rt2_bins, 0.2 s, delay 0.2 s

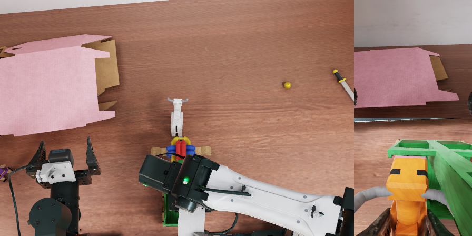R 111 -9 124, -3 -1 -100, 7 100 -1, 30. L 243 265 191, 99 6 -11, 5 -100 -7, 96. Camera 38 20 909, 33 -1 -94, -7 -100 -1

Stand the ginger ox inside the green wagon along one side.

0 128 129 128 128 128 128 255 128 128 128 128 128 128 2
